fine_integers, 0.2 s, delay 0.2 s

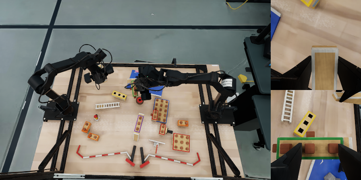R 120 22 181, 18 70 -69, 93 11 35, 45. L 205 236 103, 3 -25 -97, -32 91 -24, 31. Camera -307 13 1034, 42 1 -91, 2 -100 0
12023,2170,18111,-16053,-20953,-10310,4500,20513,23646,10320,5163,-30604,3888,3131

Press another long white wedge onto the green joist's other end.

12134,2242,18211,-17926,-19161,-9696,0,20203,22525,11685,6964,-29857,4936,0
